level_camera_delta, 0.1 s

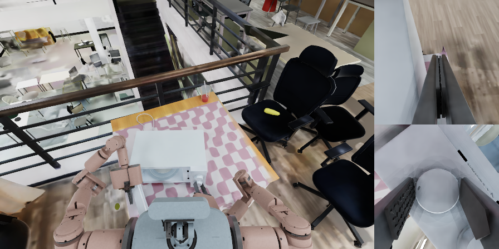R 46 1122 451, -27 30 91, -79 -61 -3, 47. L -314 992 318, 13 71 -69, -97 -4 -23, 0. Camera 1224, -2 76 65, 100 2 0

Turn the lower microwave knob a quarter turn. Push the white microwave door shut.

R500500500500500500496 L509500504501498499500
